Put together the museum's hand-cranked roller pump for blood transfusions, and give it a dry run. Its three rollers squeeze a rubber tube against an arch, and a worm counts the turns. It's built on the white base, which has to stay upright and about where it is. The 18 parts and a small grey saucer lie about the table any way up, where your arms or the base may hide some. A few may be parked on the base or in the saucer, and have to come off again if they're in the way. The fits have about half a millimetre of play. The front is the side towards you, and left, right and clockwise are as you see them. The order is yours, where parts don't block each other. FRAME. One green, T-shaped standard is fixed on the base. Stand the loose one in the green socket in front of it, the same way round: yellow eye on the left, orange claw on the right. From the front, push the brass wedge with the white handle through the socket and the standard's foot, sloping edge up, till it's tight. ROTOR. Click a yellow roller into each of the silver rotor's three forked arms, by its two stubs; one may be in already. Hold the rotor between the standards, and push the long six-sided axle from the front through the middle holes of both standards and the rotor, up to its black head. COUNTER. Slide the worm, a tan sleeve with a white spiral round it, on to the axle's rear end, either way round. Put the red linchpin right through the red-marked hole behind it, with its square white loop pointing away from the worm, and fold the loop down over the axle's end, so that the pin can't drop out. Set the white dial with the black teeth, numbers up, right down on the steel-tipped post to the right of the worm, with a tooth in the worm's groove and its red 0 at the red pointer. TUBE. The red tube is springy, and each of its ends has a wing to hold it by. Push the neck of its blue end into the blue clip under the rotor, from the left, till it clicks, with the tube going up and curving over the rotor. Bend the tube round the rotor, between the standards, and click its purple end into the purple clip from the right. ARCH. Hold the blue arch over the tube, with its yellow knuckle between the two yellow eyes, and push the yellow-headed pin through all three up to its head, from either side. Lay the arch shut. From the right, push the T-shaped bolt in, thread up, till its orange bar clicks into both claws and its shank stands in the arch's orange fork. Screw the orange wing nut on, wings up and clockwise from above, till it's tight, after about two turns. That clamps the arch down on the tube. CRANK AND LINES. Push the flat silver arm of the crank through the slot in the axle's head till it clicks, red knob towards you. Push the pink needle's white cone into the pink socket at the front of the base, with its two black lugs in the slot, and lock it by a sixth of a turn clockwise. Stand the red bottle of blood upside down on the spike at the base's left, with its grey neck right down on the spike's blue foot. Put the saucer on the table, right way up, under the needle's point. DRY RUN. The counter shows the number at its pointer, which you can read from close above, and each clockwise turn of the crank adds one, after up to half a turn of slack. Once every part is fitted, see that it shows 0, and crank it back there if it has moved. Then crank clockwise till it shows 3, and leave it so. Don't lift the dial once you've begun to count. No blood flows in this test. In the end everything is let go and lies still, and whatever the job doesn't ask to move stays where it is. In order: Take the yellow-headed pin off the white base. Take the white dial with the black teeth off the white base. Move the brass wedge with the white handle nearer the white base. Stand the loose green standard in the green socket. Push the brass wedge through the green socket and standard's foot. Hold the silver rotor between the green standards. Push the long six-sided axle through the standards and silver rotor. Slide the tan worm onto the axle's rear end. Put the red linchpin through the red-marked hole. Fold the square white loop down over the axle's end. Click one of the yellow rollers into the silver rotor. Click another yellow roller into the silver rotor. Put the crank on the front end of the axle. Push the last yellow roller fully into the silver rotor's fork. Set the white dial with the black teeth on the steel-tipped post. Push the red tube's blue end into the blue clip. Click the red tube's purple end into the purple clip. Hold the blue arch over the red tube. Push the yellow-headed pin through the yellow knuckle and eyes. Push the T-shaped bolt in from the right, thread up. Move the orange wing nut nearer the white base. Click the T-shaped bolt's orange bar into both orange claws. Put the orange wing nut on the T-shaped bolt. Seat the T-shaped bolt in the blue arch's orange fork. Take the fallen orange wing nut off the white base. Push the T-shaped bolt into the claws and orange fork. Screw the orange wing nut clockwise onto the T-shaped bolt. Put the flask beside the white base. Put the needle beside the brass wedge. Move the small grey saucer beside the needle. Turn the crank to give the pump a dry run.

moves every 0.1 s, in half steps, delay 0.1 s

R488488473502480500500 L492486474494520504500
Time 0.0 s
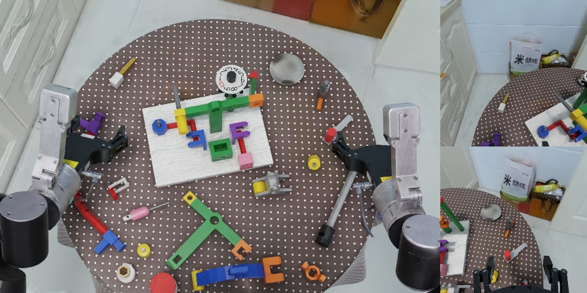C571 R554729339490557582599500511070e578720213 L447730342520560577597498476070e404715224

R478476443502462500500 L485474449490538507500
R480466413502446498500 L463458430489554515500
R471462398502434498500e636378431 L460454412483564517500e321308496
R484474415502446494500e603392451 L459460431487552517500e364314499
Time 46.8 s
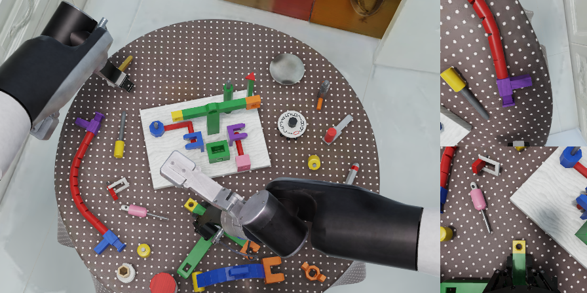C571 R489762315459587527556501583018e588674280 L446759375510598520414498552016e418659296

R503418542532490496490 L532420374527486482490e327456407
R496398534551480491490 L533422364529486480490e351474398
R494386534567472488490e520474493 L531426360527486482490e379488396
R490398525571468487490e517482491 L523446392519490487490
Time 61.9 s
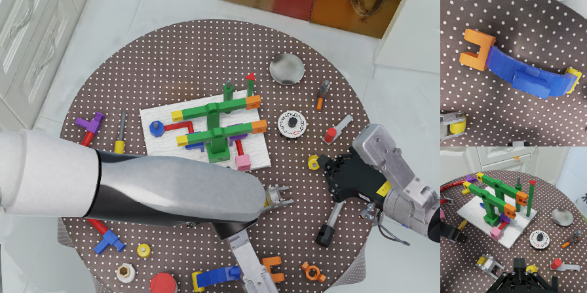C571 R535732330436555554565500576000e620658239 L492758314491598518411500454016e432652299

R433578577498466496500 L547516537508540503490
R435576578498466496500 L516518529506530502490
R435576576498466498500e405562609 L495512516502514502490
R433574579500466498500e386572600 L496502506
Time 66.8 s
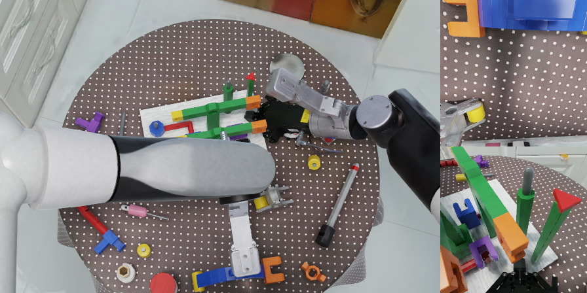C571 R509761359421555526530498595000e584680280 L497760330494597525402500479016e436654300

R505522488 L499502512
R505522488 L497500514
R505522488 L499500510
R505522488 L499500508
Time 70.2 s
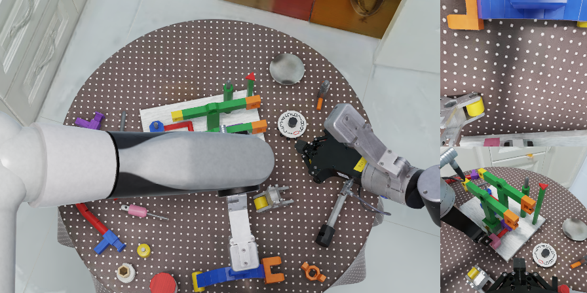C571 R529738337432556548557499582000e617663249 L497759332494597524402499480026e436653300

R574424407502538502500 L509440483495484488500
R557440428502530502500 L513458483486462475522
R543458449500522500500 L517480483480446463522
R522478476500512500500 L517492483477440459515
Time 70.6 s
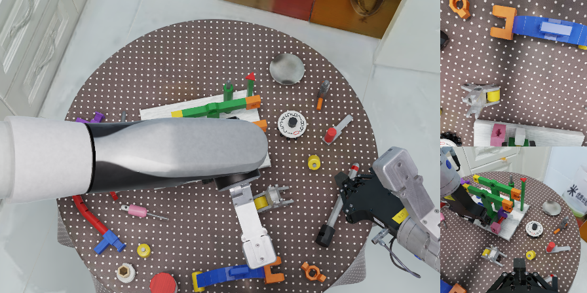C571 R542724319445555564576500565000e623654220 L499749328500598518406507466033e430649299

R510492493 L517494479475440460500
L517492481475440460500
L517494481477440459500
L517494479477440459500
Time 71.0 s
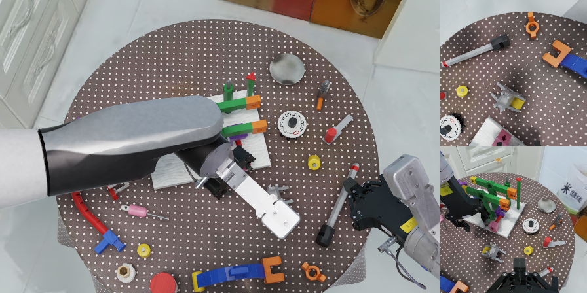C571 R545721317449554566579500561000e623653214 L504747324527596507440523424048e415659295

L515494477475440460500
L515494479475440460500
L515494479475440460500
L515496477473440460500
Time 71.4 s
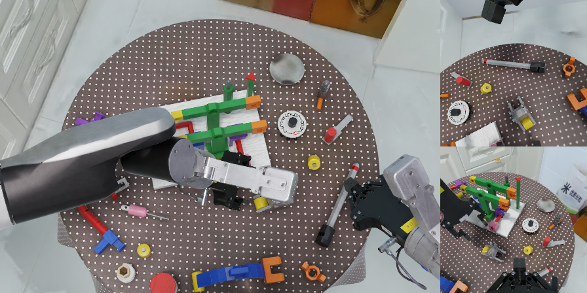C571 R545721317449555566579500561000e623653214 L508745321552585510486520403048e403674286

L514496475473440460500
L509498479480454469500
L505500482485468479500
L503500492493484490500
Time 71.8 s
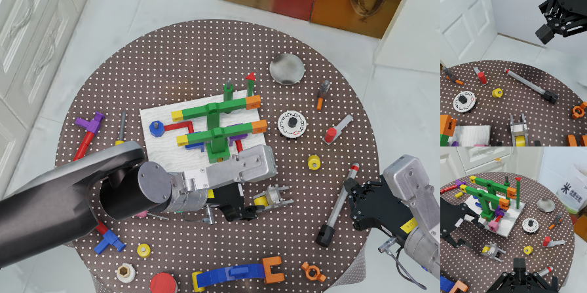C571 R545721316449555566579500561000e623653214 L511743318566573520526503403048e396688274

L500502494
hold
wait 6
L514516505
L527530510498500498500
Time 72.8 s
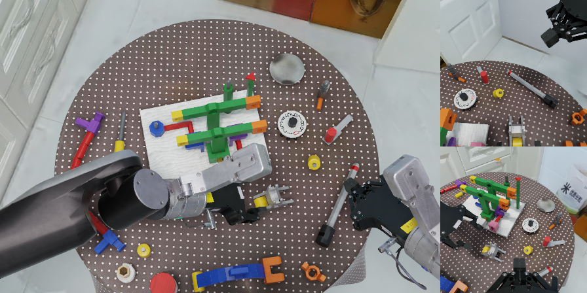C571 R545721316449555566579500561000e623653214 L511744318567571522530501405048e396691271

L526530506
L522524503
L522522503
L520520503
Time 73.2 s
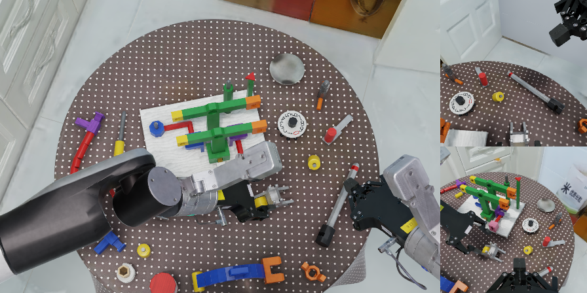C571 R545721316449555566579500561000e623653214 L516749319567571521530500405048e400694273

L512514501
L510512501
L510514501
L512514501
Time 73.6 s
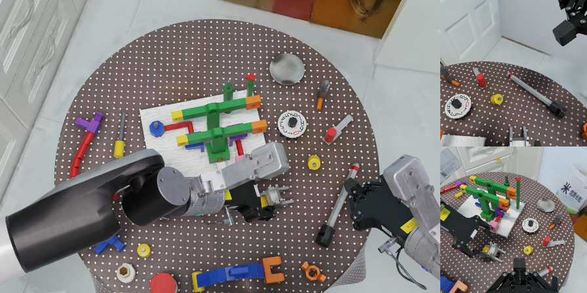C571 R545721316449555566579500561000e623653214 L518751320567571521530500405048e403695274

L512512501
L512512501
L508508501
L504506500500500500460
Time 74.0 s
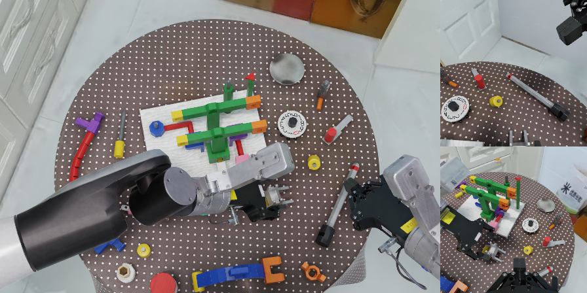C571 R545721316449555566579500561000e623653214 L520753320567571521530500405048e405696274

L502502500500500500460
L502502498500500500464
L500502498500500500470
L500502498500500500470
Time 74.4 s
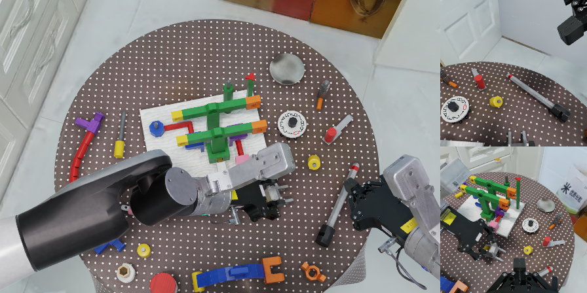C571 R545721316449555566579500561000e623653214 L520753321567571521530500405031e405696274

L502502498500500500470
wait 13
R498508494501484486540 L498478500
R495518490502468474540 L498452500
R495524490504454464533 L487412519502502498490
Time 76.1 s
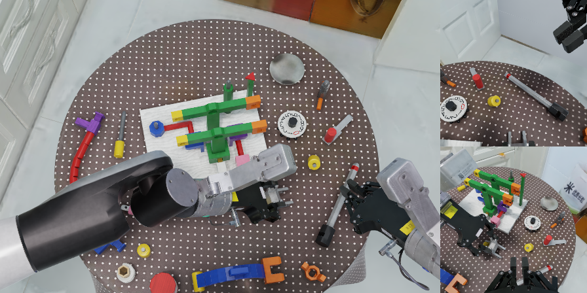C571 R545723315447558562574494567017e623653215 L520752319567572520530499405031e405695275

R495530486505444456514 L476386536
R495530488505442454500 L463378551504502498490
R493530488505444454500 L459378553504504498490
R491530487505444454500 L446384566504504498490
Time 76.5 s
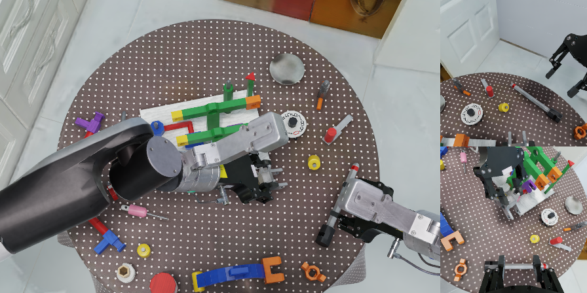C571 R544730311448574543536474590041e623655222 L515733325568571518527498404031e400687278

R489530485505442454500 L439392572504504498490
R489530487505442456500 L425424585506504500490
R489530487505442456500 L420448592506504500490
R489532485505440454500 L433486575502502500490
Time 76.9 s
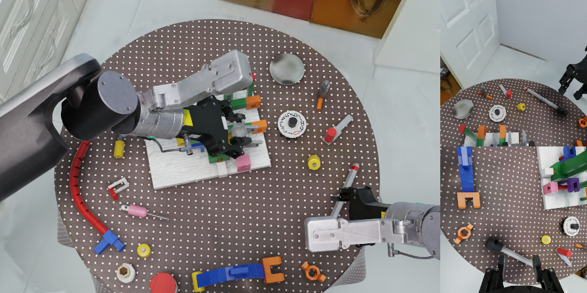C571 R544737308462589526486466593041e621657235 L503716338569571515522499403031e395675281

R489532485505440454500 L452502555504502500490
R489532483503442454500e471520578 L478506524
R489532483503442454500e465520578 L491496511
R483534479503440456500 L500492502
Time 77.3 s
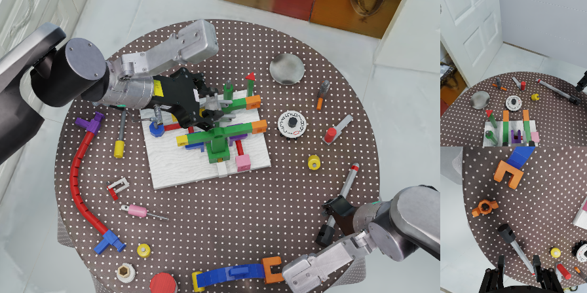C571 R544744305487597519439477576041e617659250 L494717347569571515521500402031e393671281

R487536479503440454500 L500492502
R487526485502454464500 L500494502
R489518487500468474500e460480559 L500496502
R496508496501484488500e476478534 L502496502
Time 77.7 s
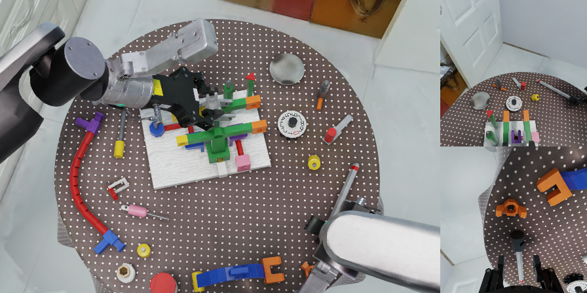C571 R542750301508598519412498548041e609661264 L494716347569571515521500402031e393670281

R498498504502494496500
R500496504
hold
hold
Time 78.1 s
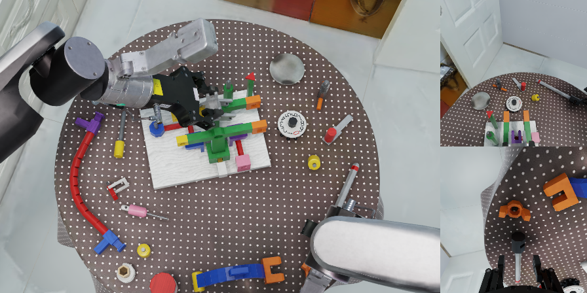C571 R542751301511597520410501544041e606658267 L494716347569570515521500402031e393670281

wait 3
R502524504
R505542510
R504538504498500502500
R502532504e491492513
R502530504e487486515
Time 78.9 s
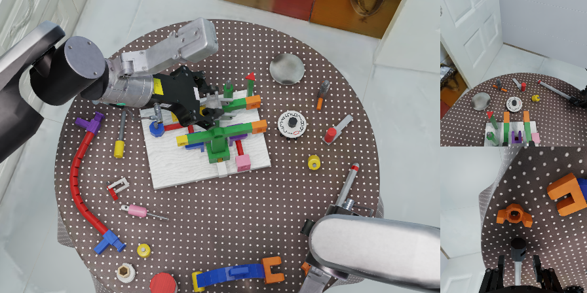C571 R542757302510598520410500543041e605660268 L494716347569570515521500402031e393670281

R505522508
R502514506
R500514504
R500516502
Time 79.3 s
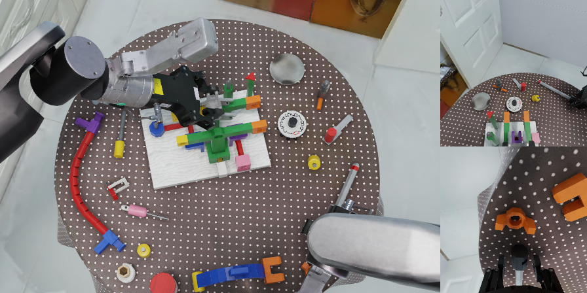C571 R543761303510598520410500544041e603659270 L494716347569570515521500402031e393670281

R500516502e491492511
R500516502e489490513
R503512508
R502508504
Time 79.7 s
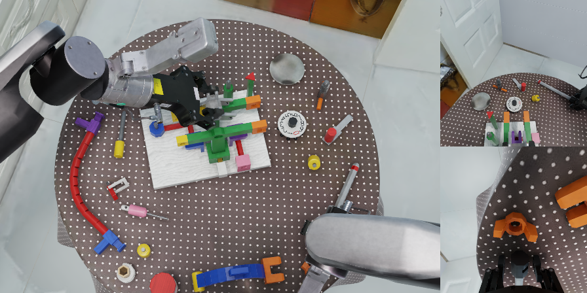C571 R543764303510598519410500543041e602658272 L494716347569570515521500402031e393670281

R500504502500500500460
R498502500500500500460
R498502500500500500472
R498502498500500502477
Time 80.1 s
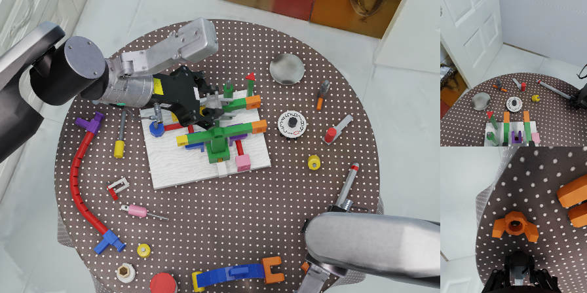C571 R543765304510598520410501544024e602658272 L494716347569570515521500402031e393670281

R498502498500500502477
R500502498500500500477
hold
hold
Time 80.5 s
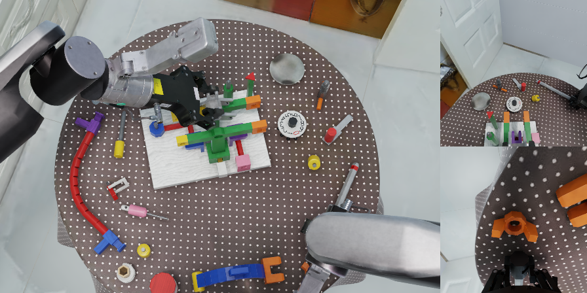C571 R543765304510598520410500544024e602658272 L494716347569570515521500402031e393670281

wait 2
R498478498
R498456498
R468432502503490516490
R440422498506482528490
R417424493509474540490
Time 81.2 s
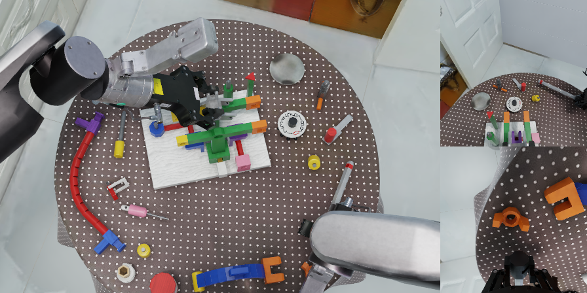C571 R541758302506598519409498540024e604655270 L494716347569570515521500402031e393670281

R405430490511466545490
R403436488511462551490
R401440489512460555490
R409450492510460555490
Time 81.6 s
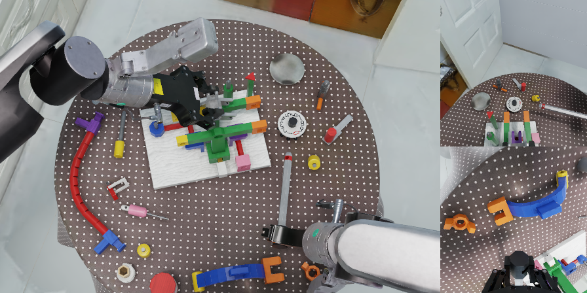C571 R521744300469593522408466516024e611653261 L494716347569570515521500402031e393670281

R413458494510460553490
R451484511507472540490
R479508521504480528490
R495512516501490514490
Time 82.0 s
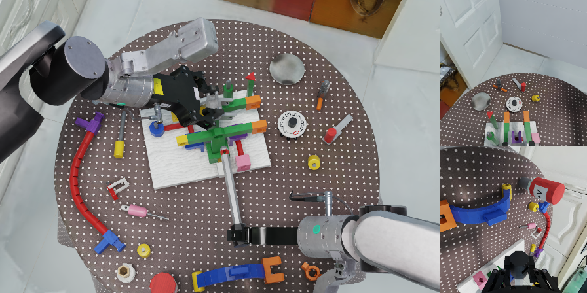C571 R504735299433573514426434489024e613655257 L494716347569570515521500402031e393670281

R500506504
hold
hold
hold
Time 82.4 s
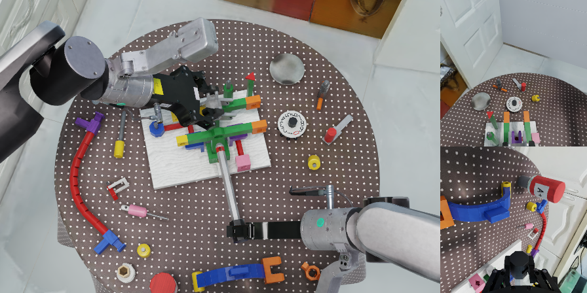C571 R503737300428569511430430485024e613657258 L494716347569570515521500402031e393670281

L500502500
L500502498498500502490
L500508498
L502514500
L500518498
L500518498
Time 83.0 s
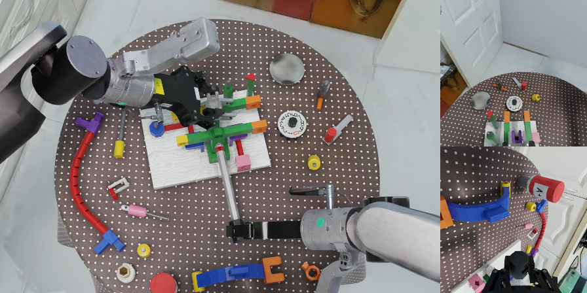C571 R503737301428569511431430485024e613657258 L494717347569571515521500402031e393670282

L500518498
L500516498
L500514498
L500514500
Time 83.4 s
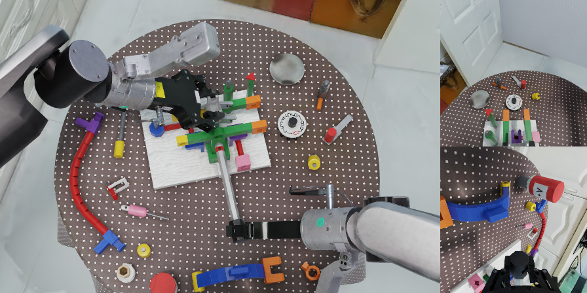C571 R503737301428569511431430485024e613657258 L495719347569571515521500402031e394671281

L500514498
L500514498
L500516498
L498520498
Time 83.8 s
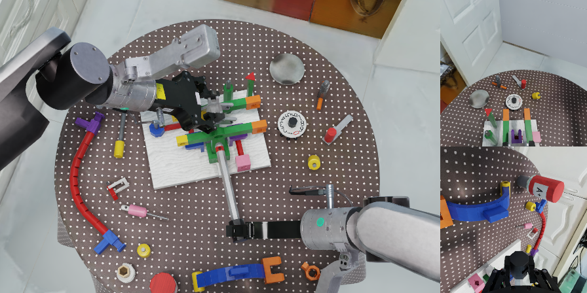C571 R503737301428569511431430485024e613657258 L495721347569571515521500402031e394672281

L498520498
L498518500
L498520500
L498518500
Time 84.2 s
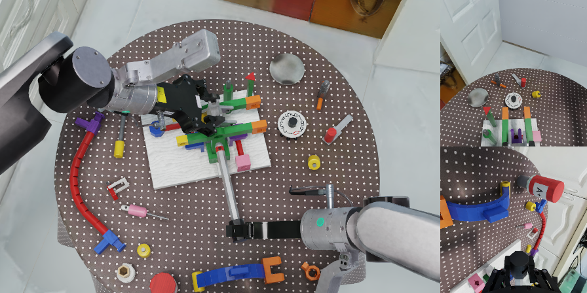C571 R503737301428569511431430485024e613657258 L495724347569571515521500402031e394673281

L498518500
L498518500
L498518500
L498516500
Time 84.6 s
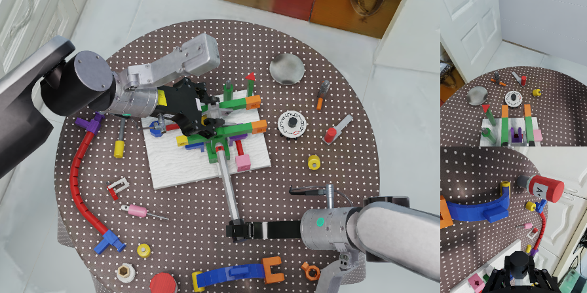C571 R503737301428569511431430485024e613657258 L495726347569571515521500402031e394674281

L498516500
L498512500
L498508500
L500506500
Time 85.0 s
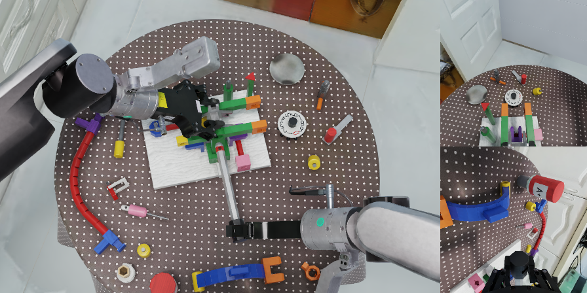C571 R503737301428569511431430485024e613657258 L495728347569571515521500402031e395675281

L500504500
hold
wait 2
L498504498498502506490
L496506498497504510490
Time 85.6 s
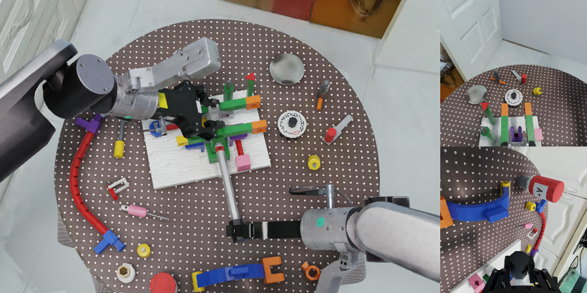C571 R503737301428569511431430485024e613657258 L495729347568572514521500402031e395675281

L498500500498504506490
hold
hold
hold
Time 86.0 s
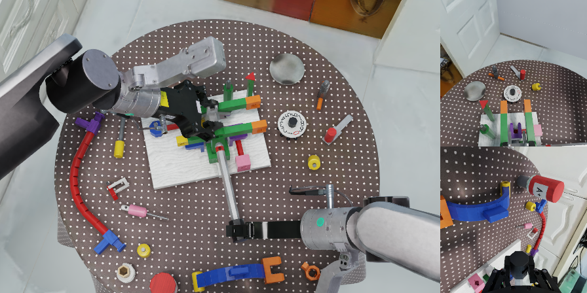C571 R503737301428569511431430485024e613657258 L494729347566574513519499402031e396673282

R500498502502502500490
R500496506502502502490
R502498504
hold
R500502504
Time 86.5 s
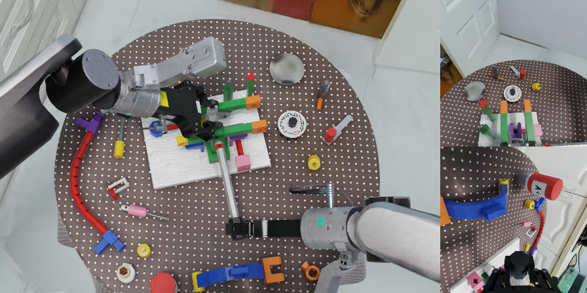C571 R503736301427568512431429485024e613656258 L494729347566574512519499402031e396673282

R501502510
R499502510
R499500508
R496500506
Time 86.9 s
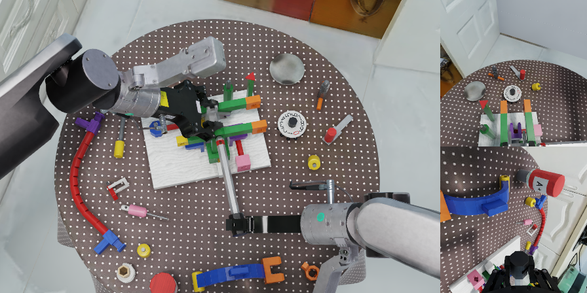C571 R503736303428568512431429485024e612657259 L494729347566574512519499402031e396673282

R498500506
R497500510
R497500514
R497500514
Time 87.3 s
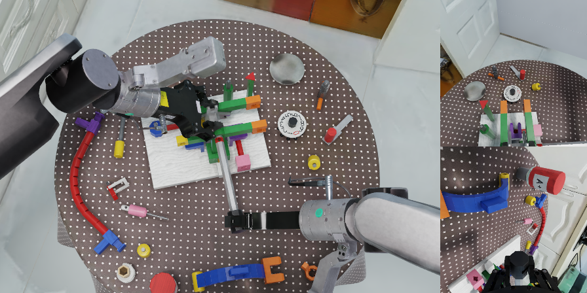C571 R503736304428568512431429486024e612657260 L494729347566574512519499402031e396673282

R497498514
R497498514
R497498514
R497498518
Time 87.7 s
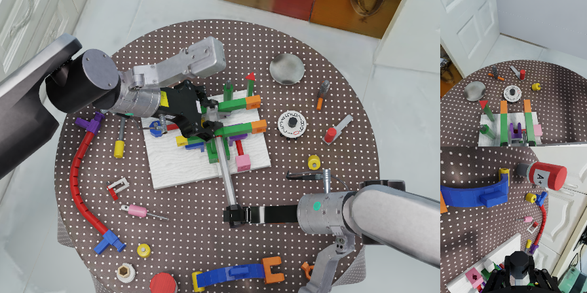C571 R502737307428568511431429485024e611657262 L494729347566574512519499402031e396673282

R497498520
R500500500500500500490
R500500500
hold
